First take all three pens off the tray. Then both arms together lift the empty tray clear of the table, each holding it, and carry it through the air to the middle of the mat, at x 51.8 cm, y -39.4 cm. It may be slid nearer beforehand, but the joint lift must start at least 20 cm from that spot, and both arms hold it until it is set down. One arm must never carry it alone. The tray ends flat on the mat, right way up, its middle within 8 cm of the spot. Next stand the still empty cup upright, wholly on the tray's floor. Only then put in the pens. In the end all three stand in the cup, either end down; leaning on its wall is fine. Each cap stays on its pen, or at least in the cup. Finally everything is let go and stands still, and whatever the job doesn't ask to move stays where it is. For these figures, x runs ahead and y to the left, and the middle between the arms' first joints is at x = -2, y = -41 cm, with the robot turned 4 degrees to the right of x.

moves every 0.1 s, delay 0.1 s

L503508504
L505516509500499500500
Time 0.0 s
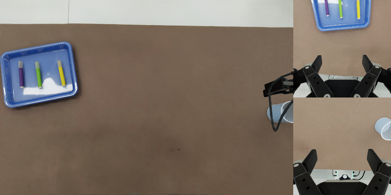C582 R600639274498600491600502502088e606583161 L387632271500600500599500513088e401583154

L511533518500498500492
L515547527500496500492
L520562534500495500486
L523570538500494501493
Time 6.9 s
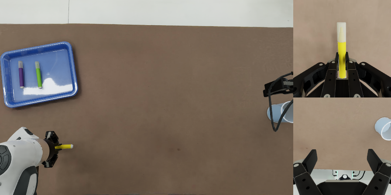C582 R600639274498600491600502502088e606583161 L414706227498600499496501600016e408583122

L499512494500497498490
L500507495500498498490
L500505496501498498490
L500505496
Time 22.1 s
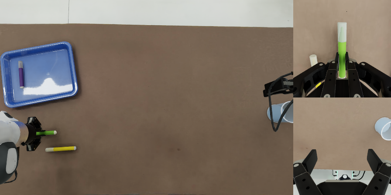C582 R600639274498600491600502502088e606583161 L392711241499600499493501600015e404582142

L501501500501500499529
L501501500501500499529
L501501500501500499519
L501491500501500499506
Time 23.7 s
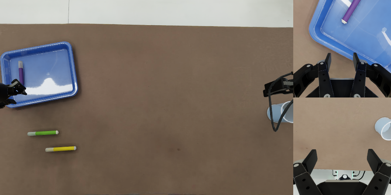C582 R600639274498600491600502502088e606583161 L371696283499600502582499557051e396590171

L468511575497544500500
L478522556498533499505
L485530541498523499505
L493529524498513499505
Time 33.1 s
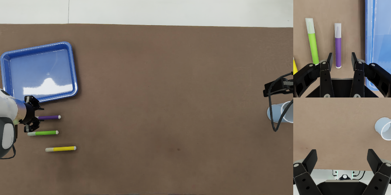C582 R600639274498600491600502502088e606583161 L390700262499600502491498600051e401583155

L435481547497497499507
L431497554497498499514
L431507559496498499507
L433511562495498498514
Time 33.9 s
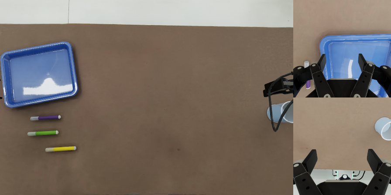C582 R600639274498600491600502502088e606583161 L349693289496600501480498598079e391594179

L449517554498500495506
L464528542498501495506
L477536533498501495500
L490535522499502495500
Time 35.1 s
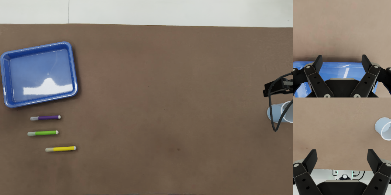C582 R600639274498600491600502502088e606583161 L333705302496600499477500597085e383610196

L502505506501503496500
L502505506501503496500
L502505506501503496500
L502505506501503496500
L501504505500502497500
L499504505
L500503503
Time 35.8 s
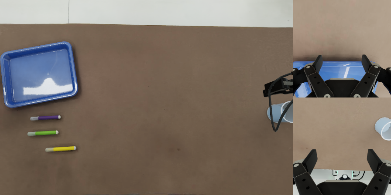C582 R600639274498600491600502502088e606583161 L333706303499600500479500598085e383610196

L501501502
hold
hold
hold
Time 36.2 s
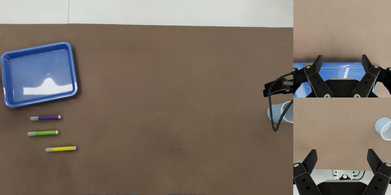C582 R600639274498600491600502502088e606583161 L333706304499600500479499598085e383611197

hold
hold
hold
hold
hold
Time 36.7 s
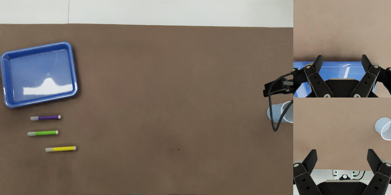C582 R600639274498600491600502502088e606583161 L334706304499600499479501598085e383612197

hold
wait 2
L501508500
L502515500
L502524501
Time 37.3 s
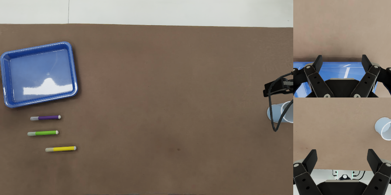C582 R600639274498600491600502502088e606583161 L334707303500600499479501598085e382613198

L502529501
L501528502
L500525502
L500516501
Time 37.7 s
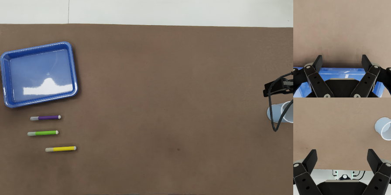C582 R600639274498600491600502502088e606583161 L334715304500600497479503598085e382615200

L500508500
L506502502
L512500504503501500500
L519500506503502500500
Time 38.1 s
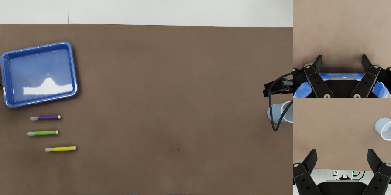C582 R600639274498600491600502502088e606583161 L335717304501600498480503598085e382616201

L523500507502502501500
L528499508502503502500
L533499510502504502500
L540499513501506503500
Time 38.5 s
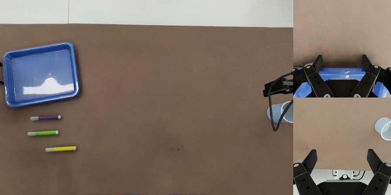C582 R600639274498600491600502502088e606583161 L341717307501600499483502599085e384616201

L545499515501507503500
L546499516501508504500
L545499516501508505500
R491504502501500500500 L543499516501508506500
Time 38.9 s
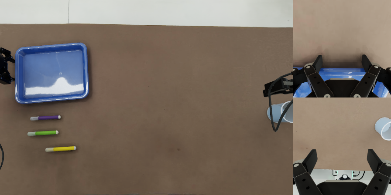C582 R600639274498600491600502502088e606583161 L356717312502600499491501600086e388616203

R482507504502501501500 L542499516501508507500
R462516509505502501500 L541499516501508507500
R444524513507503502500 L542500515501507507500
R428531516509504503493 L542501515501507507500
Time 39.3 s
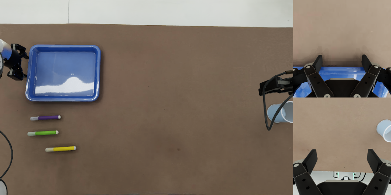C582 R593642276498600495600502502088e604583161 L369716316499600499502501600086e394617204

R419534516510504504493 L543501514501507507500
R417536516511504504490 L543501513501507507500
R417536516511505504500 L544501512501507507500
R418536516511505505494 L542501510501507507500
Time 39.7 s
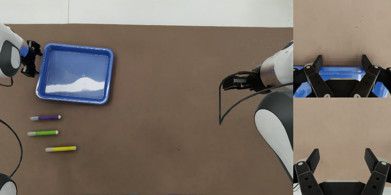C582 R568651282495600506600505500077e601583162 L383717320496600500511501599086e399618205

R420536517510505504500 L541501508501506506500
R421536519510504503494 L533500506501505506500
R422536521511504502500 L526500505501503505500
R423536523512504502494 L513491504501501505500
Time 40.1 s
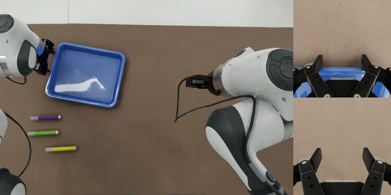C582 R543661286490598517599511497071e597585165 L395716322494600501518501598086e403618206

R422536524512504502500 L504482503501500504500
R422536524512504502494 L496469502501499504500
R420535524511504502500 L493458501501499504500
R418533526511504502494 L493465498501505503500
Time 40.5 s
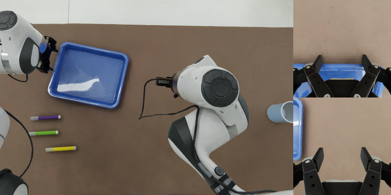C582 R519673290488595528599514495065e591590174 L396711324494600501519500598086e404618205

R416532528512504502500 L495475494501511502500
R415533530512504503494 L498486490501523500495
R415533531512504503500 L502494487501532498495
R424537530511504503495 L505497484501541496489
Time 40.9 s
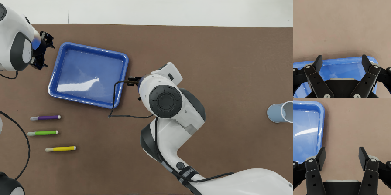C582 R495682295487592538598517493059e581598183 L396705324496600503537499593081e402616204

R432540529511503502500 L507496482503547494494
R451542525509502501500 L509495481503551492489
R466543521507502501500 L511494479504552491495
R481534517506501501500 L512494479504552491490
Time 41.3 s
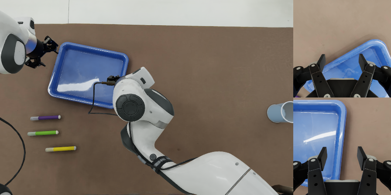C582 R479696299487589544598519492057e571609190 L397704322507600504578492562070e397614202

R489524513505501501500 L513495479504551492494
R494511510504501500500 L513496480503548493491
R495502507504501500500 L513496480502545494495
R494497506504501500500 L512497481502538495493
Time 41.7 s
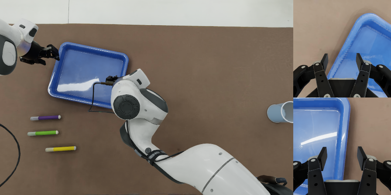C582 R478703301486588545598519491057e568614193 L400703318517598501597483515061e392612200

R494497505504500500500 L510497485502532495500
R494498504504500500500 L508498488501524496500
R495498504503500500500 L507498490500518497500
R495499504503500500500 L506499494500511499500
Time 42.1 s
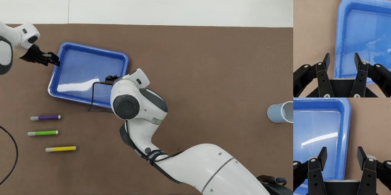C582 R477703301486588545598520491057e568614193 L401703315522597497596478486057e390612200

R495499504503500500500 L506500497500505500500
R495499504503500500500 L505501498
R495499504503500500500 L504501498
R495499504503500500500 L503501498
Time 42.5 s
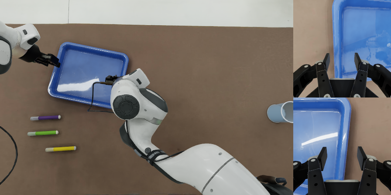C582 R477702301486588545598520492057e568614193 L402702315523597496596477483057e390612200

R496499504503501500500 L503501498
R497501503 L503501498
R498501502 L503501498
R498501502 L503502498
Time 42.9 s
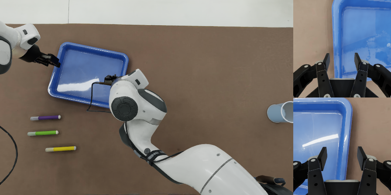C582 R476702301487587547598520491057e567614193 L402702315523597496596477482057e390612200

R499500502 L502502499
R499500502 L501502499
R500501502 L500502499
R500501502 L500502499
R500501502 L500502499
R499501502 L500502499
L500502499
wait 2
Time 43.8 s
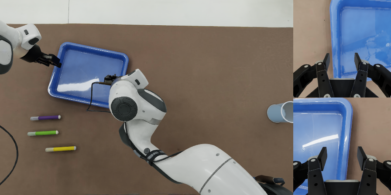C582 R476702302487587547598520491057e567615193 L403702315523597496596477482057e390612200

L498501499
L498500499
L498500499
L498500499
L498500499
R499507498 L496508498
R497514496 L494515497
R496522495 L494523497
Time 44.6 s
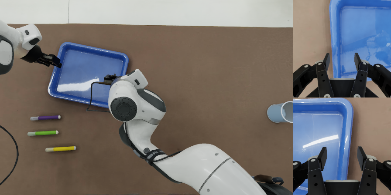C582 R476703302487587548598520491057e566616193 L403704314522597495596477482057e390612200

R497527495 L494528500
R499526497 L496527501
R501523498 L497525502
R502514499 L497516503
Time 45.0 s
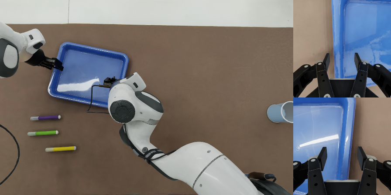C582 R474712301487587548598520491057e565618194 L402711313522597494596477483057e390614201

R502506499 L497508503
R502501499 L496503503
R502498499 L496500503
R502498499 L496500503
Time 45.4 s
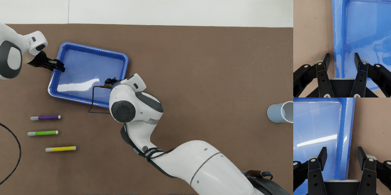C582 R474714301486587548598520491057e564619195 L403713313522597494596477483057e390615202

R502499499 L496501503
R502499499500500500460 L496501503502501500460
R501499498500500500460 L496500503502501500460
R501499498500500500460 L496500503502501500460
R502499498500500500462 L497500503502500500461
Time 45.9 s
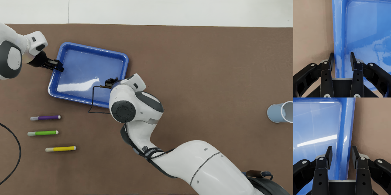C582 R475714301487587548598519491023e564619195 L401714313521598494596478482024e390615201

R499498497500500501478 L502500502502500499477
R499498496500499500480 L504499502502500499481
R499498496500499500480 L504499502502500499481
R499498496500499500480 L504499502502500499481
R499498496 L504499502
R499498496 L504499502
R499498496 L504500502
R499498496 L504500502
R499498496 L504499502
R499498496 L504499502
R499498496 L504499502
R499498496 L504499502
R499498496 L504499502
R499498496 L504499502
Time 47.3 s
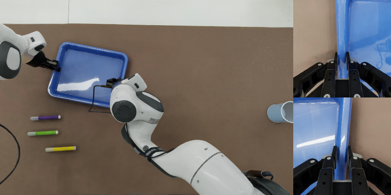C582 R475714302487587548597520490021e564619195 L401714313521598495596478481020e389614201

R499498496 L504499502
R499498497 L504499502
R498498497 L503500502
R498498498 L503500502
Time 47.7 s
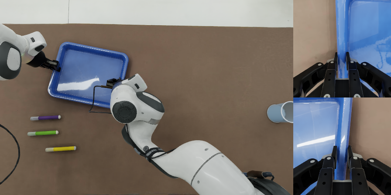C582 R475714301487587548597520491021e564619194 L401714313521598495596478481020e390614201

R498499498 L503500502
R498499498 L503500502
R498499498 L503500502
R498499498 L503500502
R498499498 L502500502
R498499499 L502500502
R498499499 L502500502
R498499499 L502500502
R498499499 L502500502
R498492499 L502492502
R498485499 L502484502
R498473499 L502472501
R499463498 L503462501
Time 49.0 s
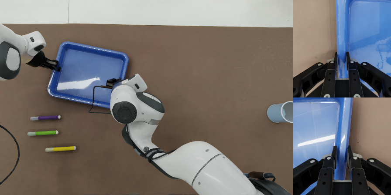C582 R475711301486586549597521491021e565617193 L401711314521598497596478480020e390613200

R506458492 L510457494
R513458486 L517455488
R527470475497500500490 L531467477497499499490
R539482467496499500490 L543479467496499500490
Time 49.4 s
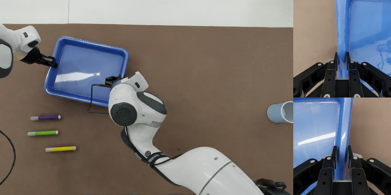C582 R478699300487585551598520491021e569610189 L404700313522598499595478479020e391608196

R548494460495499500490 L552490459496498500490
R552501457496499501490 L556495455496498500490
R552503456497499502490 L556496454497498501490
R551503456498499502490 L555495454498498501490
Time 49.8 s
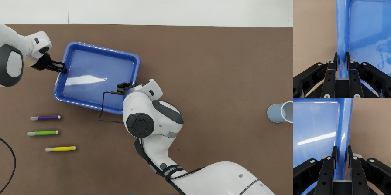C582 R493697290489586549598518491021e577599181 L419699304523597496595477479020e395602190

R551501457 L554493456
R550500458 L554492457
R550499460 L553491459
R549498461 L553491460
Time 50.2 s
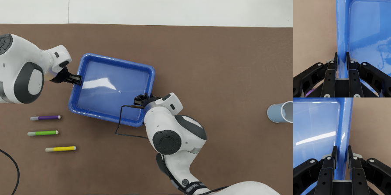C582 R509697279488587548598519491021e586590171 L435699291522597495595477479020e400595183

R548500463 L552493462
R547501464 L551495464
R536510473 L540504472
R526519481 L530512480
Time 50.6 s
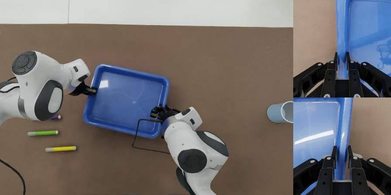C582 R524699267488587547598519490021e593585163 L450701281522597495595477479020e405592177

R512525492 L516519491
R503529499 L507522498
R498526505 L502520504
R496525510 L500518508
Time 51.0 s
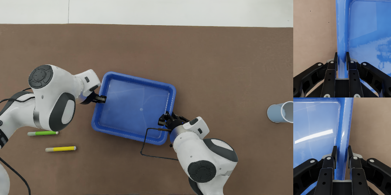C582 R528706262488587548598519491021e594584161 L454707276522597496595478479020e406591176

R495523512 L500516510
R495521513 L500514512
R495519514 L499512513
R494518514 L499510513
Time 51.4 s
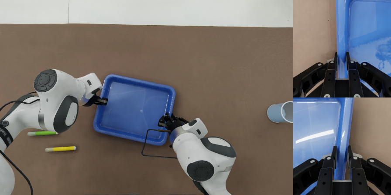C582 R528711262487587548598519492021e593585165 L454713275523597495595477480020e406592178

R494514514 L498506513
R493511513 L498502513
R493509513 L498502513
R493509514 L498503513
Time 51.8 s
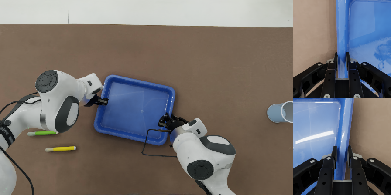C582 R529712262487587548598519492021e592586166 L454714275523597495595477480020e406593179

R493509514 L498503513
R493509514 L498503513
R493509514 L498503513
R493509514 L498503513
R493509513 L498503513
R494507512 L498503512
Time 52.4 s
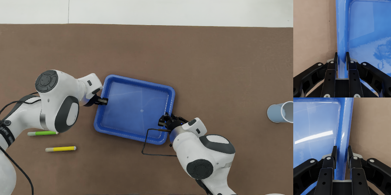C582 R528713263487587548598519492021e592586167 L454714276523597496595477480020e406593179

R494504508 L499503511
R500500500 L500500500500500500490
hold
hold
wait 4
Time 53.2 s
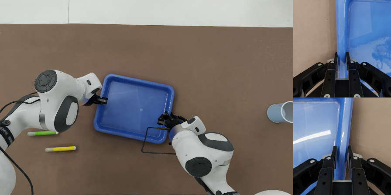C582 R528714264487587548598520492021e591587168 L454714276523597496595477481020e406593179

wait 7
R500499500500500500529 L500499500500500500531
R500499500500500500529 L500499500500500500531
R500498500500500500529 L500498500500500500531
R504498501500501499520 L499498498499500500521
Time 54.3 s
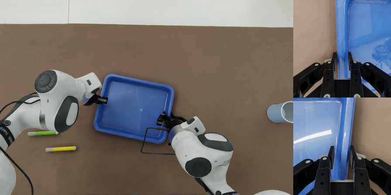C582 R526714263485587548598521493044e591587168 L454714277523597498595477480042e406593179

R509488504500502499506 L498487497498500500508
R511478506 L497477496
R512457506 L494454495
R514438504 L491433493
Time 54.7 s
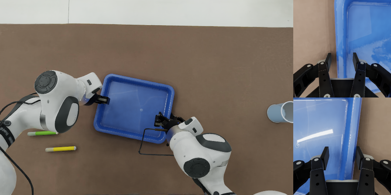C582 R523711264483587547597522493050e592586166 L454711277523597499595477480050e406592176

R520418501500502496500 L470426484497500501500
R526406496500502495500 L449427475497501501500
R552422492497501494500 L432443468497501501500
R575444489494499494500 L424460463496501500500
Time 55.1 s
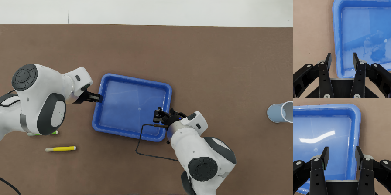C582 R524688267484586549597522493050e597583156 L445692276523597500596478481050e406587166

R594472487491498494500 L431476462496501500500
R604492486489497495500 L442484464496501499500
R605502483487497495500 L459488469496501499500
R602503481487497496500 L471488473497502499500
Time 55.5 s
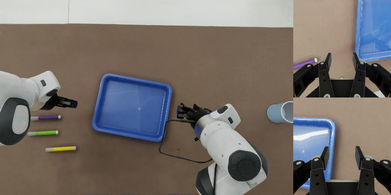C582 R550681270489590543599515494050e605581145 L426687269522598499596478482050e406584156

R597501479486496497500 L484490479497502499500
R595499478487496498500 L492491482497502499500
R594499478487495499500 L496491484496502499500
R592498478487495500500 L497492486496502498500
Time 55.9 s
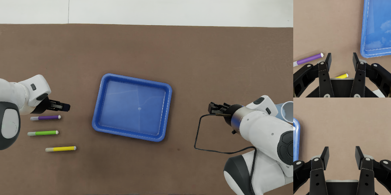C582 R579682270494594534600508495050e611580142 L423686267522598500596479481050e406583153

R589497479487495500500 L497492486497502498500
R587496480487495501500 L497492487497502498500
R584495482487495501500 L497492487497501499500
R583496483487495501500 L497492487497501499500
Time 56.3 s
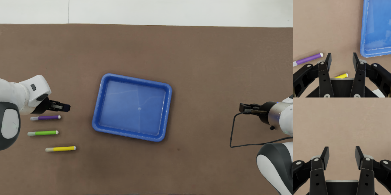C582 R607681269498597524600503498050e615581141 L423686267522598499596478481050e406583153

R583498486486495502500 L497491487497501499500
R582501489486495502500 L497492487497501499500
R582503491486494502500 L497492487497501499500
R581504493486494501500 L497491487497501499500
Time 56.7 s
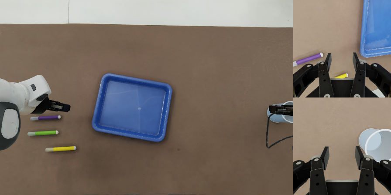C582 R635680268501599515600499501050e616581145 L423686267522598499596478481050e406583153

R575504493487495502500 L497491487497501499500
R569504494488496503500 L497492487497501499500
R552513494490496504500 L497492487497501499500
R539521494491496505500 L497492487497501499500
